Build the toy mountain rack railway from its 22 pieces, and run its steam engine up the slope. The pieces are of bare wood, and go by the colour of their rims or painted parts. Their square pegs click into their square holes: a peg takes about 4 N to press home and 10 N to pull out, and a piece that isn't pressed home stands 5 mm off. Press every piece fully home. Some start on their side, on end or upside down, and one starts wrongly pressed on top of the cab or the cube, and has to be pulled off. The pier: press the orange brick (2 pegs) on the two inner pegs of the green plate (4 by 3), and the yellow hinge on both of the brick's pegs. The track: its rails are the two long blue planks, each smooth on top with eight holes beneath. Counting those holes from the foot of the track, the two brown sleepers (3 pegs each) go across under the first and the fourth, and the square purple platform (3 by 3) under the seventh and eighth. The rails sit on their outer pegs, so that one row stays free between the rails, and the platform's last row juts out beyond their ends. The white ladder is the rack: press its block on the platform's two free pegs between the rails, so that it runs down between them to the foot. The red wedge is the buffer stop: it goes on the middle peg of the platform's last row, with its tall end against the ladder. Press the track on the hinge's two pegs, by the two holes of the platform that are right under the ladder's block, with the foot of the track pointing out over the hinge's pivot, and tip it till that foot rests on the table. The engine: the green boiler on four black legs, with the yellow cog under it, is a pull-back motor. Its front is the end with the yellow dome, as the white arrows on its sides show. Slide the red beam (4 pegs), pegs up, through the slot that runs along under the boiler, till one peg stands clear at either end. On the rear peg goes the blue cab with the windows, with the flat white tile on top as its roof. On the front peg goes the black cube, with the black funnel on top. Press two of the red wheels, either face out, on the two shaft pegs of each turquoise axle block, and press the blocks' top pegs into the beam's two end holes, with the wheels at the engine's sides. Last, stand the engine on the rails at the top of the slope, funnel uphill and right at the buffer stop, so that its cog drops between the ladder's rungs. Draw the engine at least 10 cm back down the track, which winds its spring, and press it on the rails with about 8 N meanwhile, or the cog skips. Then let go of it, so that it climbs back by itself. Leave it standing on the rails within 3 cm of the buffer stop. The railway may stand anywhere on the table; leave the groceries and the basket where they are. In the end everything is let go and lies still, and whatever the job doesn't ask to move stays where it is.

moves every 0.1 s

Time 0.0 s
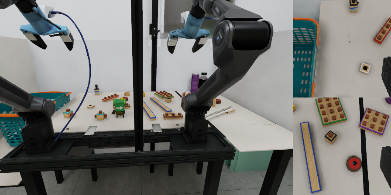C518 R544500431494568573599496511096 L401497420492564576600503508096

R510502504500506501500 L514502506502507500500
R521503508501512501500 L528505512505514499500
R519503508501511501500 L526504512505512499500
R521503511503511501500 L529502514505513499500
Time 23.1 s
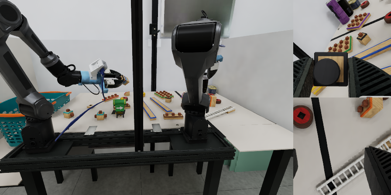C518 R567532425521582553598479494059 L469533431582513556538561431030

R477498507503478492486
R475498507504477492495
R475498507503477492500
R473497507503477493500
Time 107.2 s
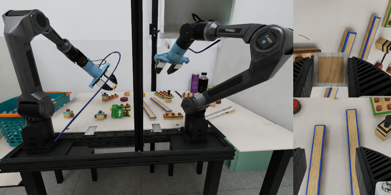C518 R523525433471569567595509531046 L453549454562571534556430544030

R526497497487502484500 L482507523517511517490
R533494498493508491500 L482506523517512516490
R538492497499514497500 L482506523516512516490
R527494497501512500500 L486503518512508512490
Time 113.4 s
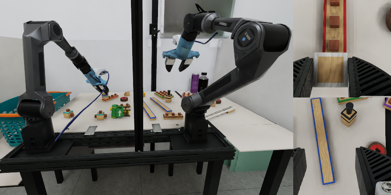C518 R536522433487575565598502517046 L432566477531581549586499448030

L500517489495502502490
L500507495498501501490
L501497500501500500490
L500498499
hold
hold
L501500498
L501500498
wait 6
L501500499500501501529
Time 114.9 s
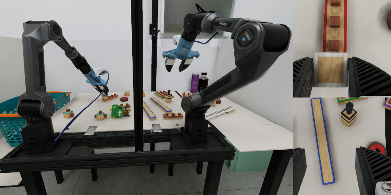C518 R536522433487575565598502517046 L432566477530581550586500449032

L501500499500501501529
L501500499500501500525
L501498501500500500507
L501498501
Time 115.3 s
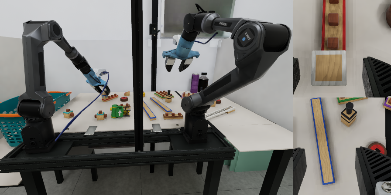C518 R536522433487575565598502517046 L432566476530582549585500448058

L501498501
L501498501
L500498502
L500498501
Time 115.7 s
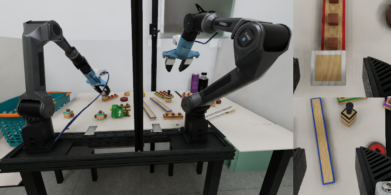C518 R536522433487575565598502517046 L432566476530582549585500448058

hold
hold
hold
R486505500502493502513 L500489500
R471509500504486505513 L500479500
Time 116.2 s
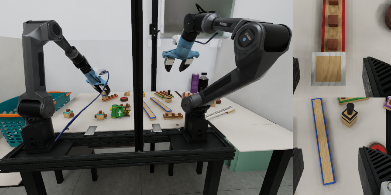C518 R535523433485574566598502520055 L432564476530582549585500448058

R473509500503488505507 L500482500
R468511500502486505500 L489483492499496499500
R464513500502485505500 L478484484497493499500
R466513500502485505500 L476486482496492498500
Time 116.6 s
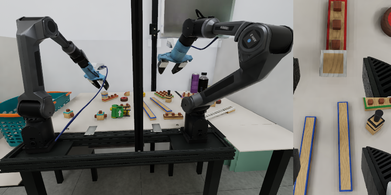C518 R525525432471571564593506535058 L430556474529582550587499451058

R463514500500485505500 L471487480496490499500
R461516500499484504500 L469488476496490499500
R460517500498484503500 L468489474497489499500
R458517499498484503500 L468488473498489499500
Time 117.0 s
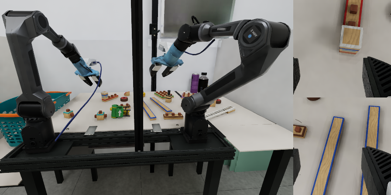C518 R513529432457570557585510551058 L420550467524582551592497461058

R456517499497484503500 L468488473499488499500
R456518499496485502500 L468488473499488499500
R456518498496486502500 L469488473499488499500
R456518497496486502500 L470488473500488499500
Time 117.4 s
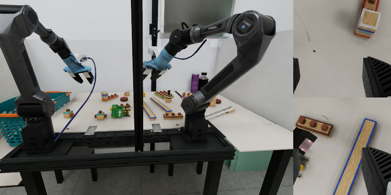C518 R499534431447572546575514565058 L410544459518582555596496473058

R455516498497487502500 L470487473500488500500
R468511499498491501500 L479493481500491500500
R468509500499492501500 L479493480501491500500
R464507500499491502500 L477492477501489500500
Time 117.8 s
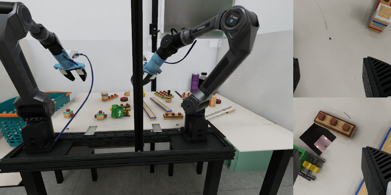C518 R489540430443574536567516572058 L404539453513581558598497482058

R457510499499490502500 L473489474502487500500
R468507500499493502500 L480493481501490500500
R468507500500494502500 L480493481501490500500
R464509499500493502500 L478492478502489500500
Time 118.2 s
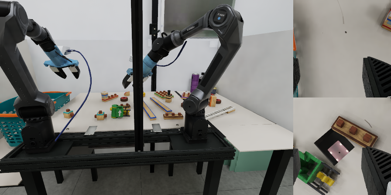C518 R477543429439574528559518579058 L396534446504578562600498496058

R458511498500492502500 L474489474503486501500
R469508499500494501500 L481493481502490501500
R469508499501495502500 L482493482502490501500
R465509498501495502500 L480493480502489501500
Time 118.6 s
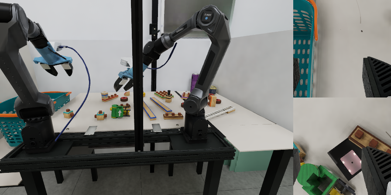C518 R466547427437574523552519584058 L389529439495575566600500508058

R458511497502494502500 L477490476503486501500
R470508499501496502500 L483494483502490500500
R469507499502496502500 L484495483501490500500
R465509498502496502500 L482494481501488500500
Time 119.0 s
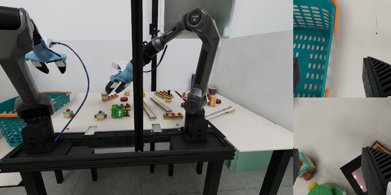C518 R455550426434573519546518587058 L383525433486573567598501520058

R458511496503495502500 L480491477502486501500
R470508498502497502500 L484495483502490501500
R471508498502497502500 L484494484502490501500
R466509497503497503500 L483493483502488500500
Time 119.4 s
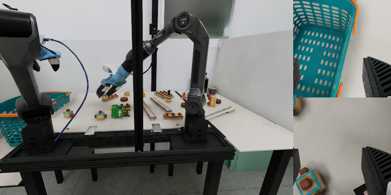C518 R444554424433572517541517590058 L378521427476570567594501533058

R459511495504496503500 L481490480502486500500
R471508497503498502500 L486493485501490500500
R471508497503499503500 L485491485501490501500
R467509496504499503500 L483489484502488501500
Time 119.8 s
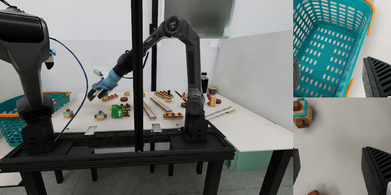C518 R433557422430570516536515592058 L374518421468569564590501544058

R460511494505498504500 L481486480502486501500
R472508496504499503500 L486490486502489500500
R472508496505499503500 L486491486501489500500
R467509496506500503500 L485490485501488499500
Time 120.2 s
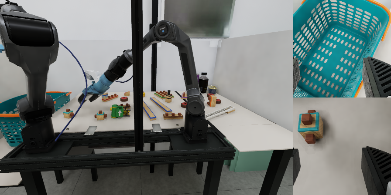C518 R422560419428567517533512594058 L369515416459568561583500556058

R463510495506500504500 L483488483500487499500
R472508496505500503500 L487491486500490499500
R477507497505501502500 L492496493500494500500
R480505498505502502500 L495500497
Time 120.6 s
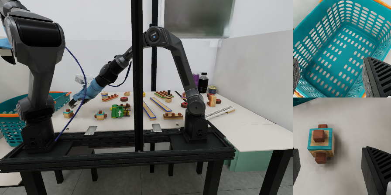C518 R414563417426564519531508595058 L366512412454568557577500564058

R481505499505502502500 L496500499
R484505499504502502500 L497500500
R487504500503502501500 L498500501
R489503501503502501500 L498500501
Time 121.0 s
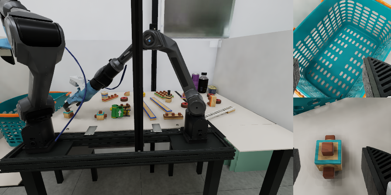C518 R408565415424562522531505595058 L366512412453568556577500564058

R491503501503501501500 L498500501
R492503501503502501500
R492504501503502501500
R492504501503501501500
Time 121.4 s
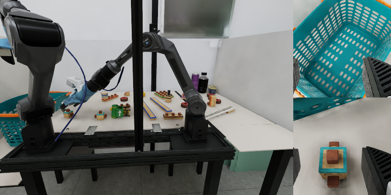C518 R404566414424560524531503595058 L365512412453568556576500564058

R495503502
R498502503
R499501503
R500500503
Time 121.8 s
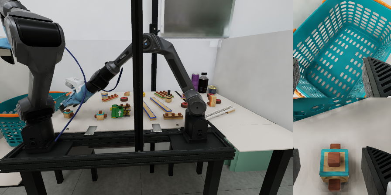C518 R403566414423560524531502595058 L365511412453568556576500565058

R500501502
hold
hold
hold
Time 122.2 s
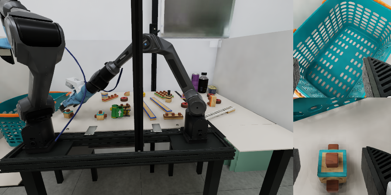C518 R403567415424559525532501595058 L365511412452568556576500565058

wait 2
R500507501
R499513502
R499516502
R500513502
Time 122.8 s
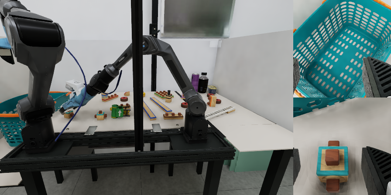C518 R403570415423559525532502595058 L365511412452568556576500565058

R501511502
R502509503
R502510503
R503512503
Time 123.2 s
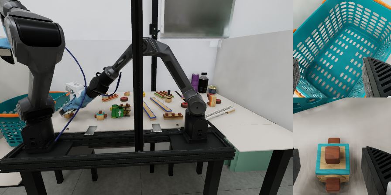C518 R402572415423559525532501595058 L365511412452568556576500565058

R503513503
R504513503
R505510503
R505507503
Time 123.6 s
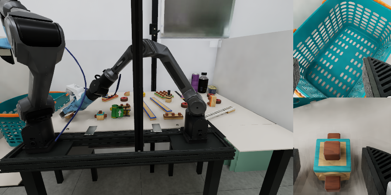C518 R402574415423559525532502595058 L365511412452568556576500565058

R505505503
R504505503
R504505503
R505505503
R504505502
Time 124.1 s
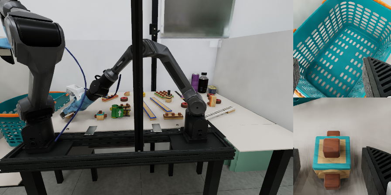C518 R402575415423559525532501595058 L365511412452568556576500565059

R503503501
hold
hold
hold
hold
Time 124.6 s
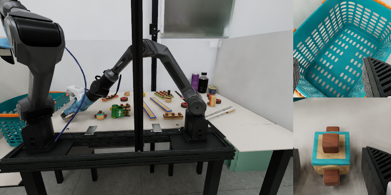C518 R403576415424560525532501595058 L365511412452568556576500565059

R500500501500501500460
R500499501500501500460
R500499500500500500460
R500500500500500500470
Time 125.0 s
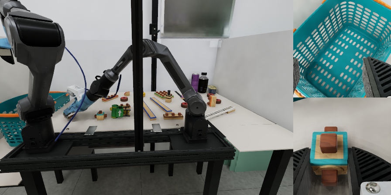C518 R403576415424560525533501595031 L365511412452568556576500565059

R499500499500500501470
R500500499500500500470
hold
hold
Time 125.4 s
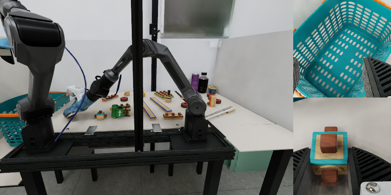C518 R403576415424560525533501595031 L365511412452568556576500565059

hold
hold
R506485503501500501490
R512471507503500501490
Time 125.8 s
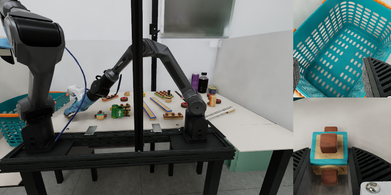C518 R404575415424560526532500595031 L365511412452568556576500565059

R520467510508495498490
R524467514513491495490
R531475517515488492490
R536481517517487490490
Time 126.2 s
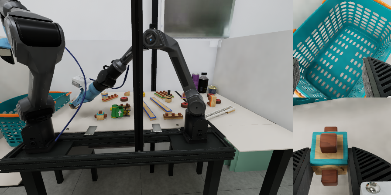C518 R412564420424559527524487596031 L365511412452568556576500565059

R528488512512490492490
R529490512512491492490
R533490513512492491490
R535490513512493491490
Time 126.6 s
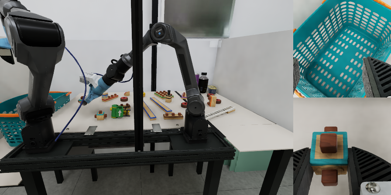C518 R422561424427562527512472595031 L365511412452568556576500565059

R537491515511493491490
R539492515511494491490
R542493515511494490490
R530495510508496492490
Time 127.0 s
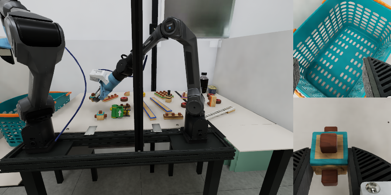C518 R435558430430565530503460592031 L365511412452568556576500565059

R530495510508496492490
R534494511509496492490
R541494513510496491490
R543495514510497490490
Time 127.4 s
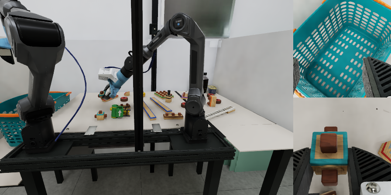C518 R444556433433567533496453588031 L365511412452568556576500565059

R544496513510497490490
R544497513509498490490
R531498509506499493490
R531499508506500493490
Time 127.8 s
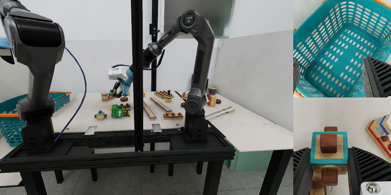C518 R457554437439569538488444582031 L365511412452568556576500565059

R536499509506500492490
R544499511507500490490
R532500509505500493490
R532500508506499492490
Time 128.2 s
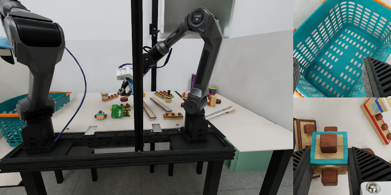C518 R469553441444571543482439577031 L365511412452568556576500565059

R536500508506500491490
R544500510507500490490
R533501507505500492490
R533501506506500491490
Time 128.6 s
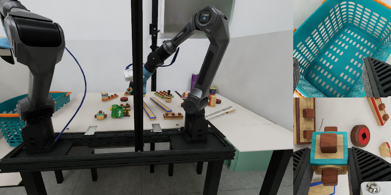C518 R479553443450572548476435572031 L365511412452568556576500565059

R537501506505501491490
R545501509506502489490
R533502506505501491490
R533503505504501490490
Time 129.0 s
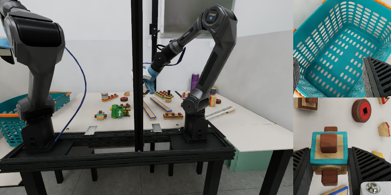C518 R491552446457573553470433568031 L365511412452568556576500565059

R538503506505502489490
R545503507506502487490
R534503504504502490490
R535503504503501489490
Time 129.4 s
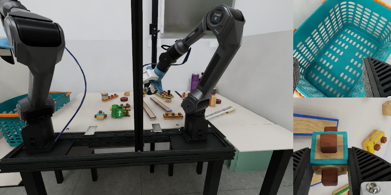C518 R503553448466574558463432564031 L365511412452568556576500565059

R539503505503502487490
R546504505504502484490
R533504502502502489490
R534504503502502487490
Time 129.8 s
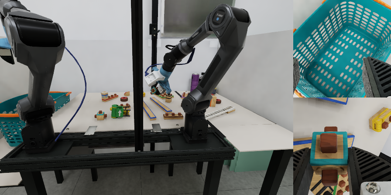C518 R513553449475575562456435562031 L365511412452568556576500565059

R539504503502502485490
R543505504502502484490
R546507503500501482490
R547507502499501480490
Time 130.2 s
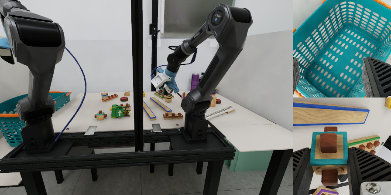C518 R526554451489576564446442561031 L365511412452568556576500565059

R539506501499500483490
R540507501498500481490
R543507501496499478490
R545509501494498476490
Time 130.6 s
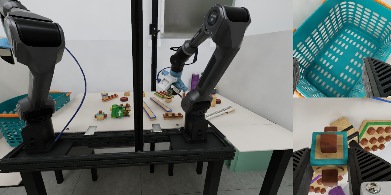C518 R539556452504578563434455560031 L365511412452568556576500565059

R544510501493497475490
R539509502492495476490
R535507502492494476490
R530507502491492477490
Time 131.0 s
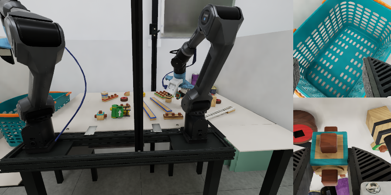C518 R550560452519580557421478558031 L365511412452568556576500565059

R527506502491492478490
R520503502493494484490
R516504502495498490490
R514505502497500494490
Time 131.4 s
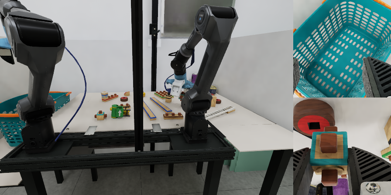C518 R554562452526580553415494552031 L365511412452568556576500565059

R513506502497502495490
R512506501498502496490
R511506500498502497490
R511507500498502497490
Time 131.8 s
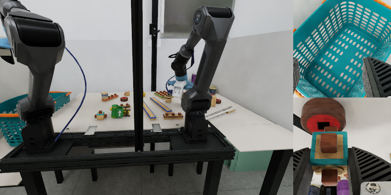C518 R557564453530581551415498553031 L365511412452568556576500565059

R510508500497502498490
R508507500498502498490
R506505499
R504502499
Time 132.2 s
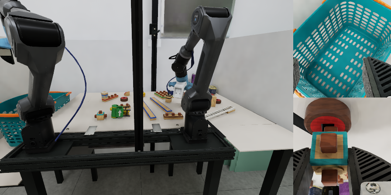C518 R558565453531581550415500553031 L365511412452568556576500565059

R504502499
R503502498
R503502498
R503502498
